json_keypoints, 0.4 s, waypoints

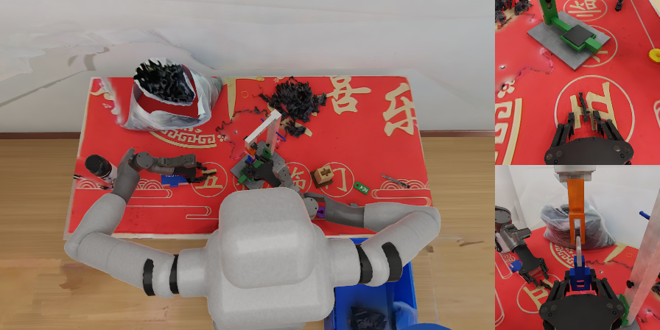R 362 13 169, 74 67 -9, 67 -74 1, 32. L 368 198 19, 0 -77 -63, -100 0 1, 32. Camera 0 44 1200, 32 -1 -95, -5 -100 0
{"right": {"points": [273.3, -67.7, 180.5, 344.2, 31.8, 169.0, 379.2, -6.5, 169.7]}, "left": {"points": [368.1, 291.2, 95.4, 341.7, 198.4, 19.4, 393.9, 198.5, 19.0]}}

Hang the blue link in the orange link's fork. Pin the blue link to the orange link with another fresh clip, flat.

{"right": {"points": [273.2, -67.6, 180.3, 355.0, 20.1, 169.2, 368.4, 5.3, 169.4]}, "left": {"points": [366.8, 288.6, 89.5, 341.1, 195.8, 13.6, 392.0, 196.0, 13.1]}}
